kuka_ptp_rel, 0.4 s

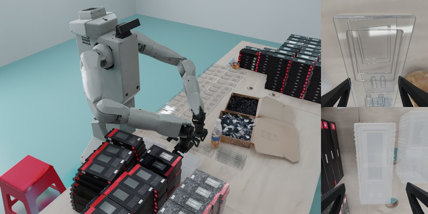R joints -77 -40 94 72 17 54 72, 664 -237 171, -12 0 -99, 5 100 0, 89. L joints 64 25 -90 -71 -44 -41 60, 655 30 68, 11 -1 -99, 11 99 0, 70. Camera 1208 -1300 1326, -45 69 -56, 84 54 0

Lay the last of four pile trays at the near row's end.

R: GRIP(90.0)
L: PTP_REL {A1 -0.44, A2 1.63, A3 -0.04, A4 -4.12, A5 1.00, A6 1.91, A7 1.89}
L: GRIP(70.1)
